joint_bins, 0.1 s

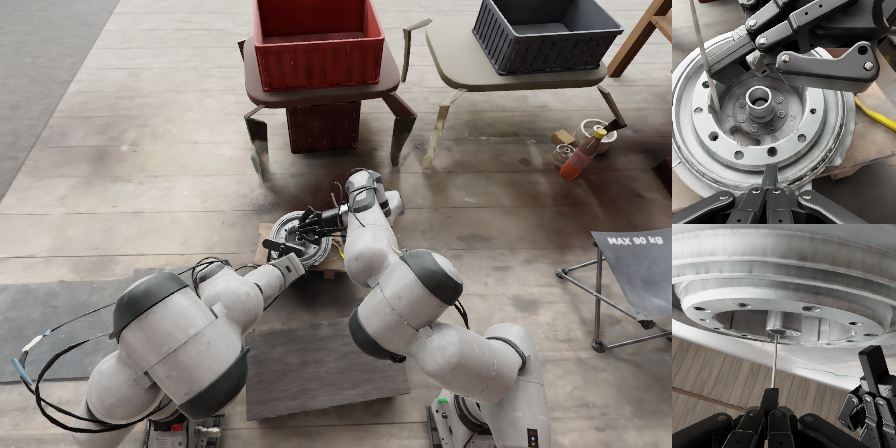R joints -96 -46 120 -118 120 93 30, 474 115 197, -8 93 -37, -94 -20 -28, 3. L joints 69 -28 -114 -165 2 213 -41, 400 105 136, 64 -21 -74, -30 -95 1, 0. Camera -137 -19 1177, 55 0 -84, 1 -100 1

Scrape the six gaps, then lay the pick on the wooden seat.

128 128 128 128 128 129 128 0 128 128 128 128 128 128 128 1
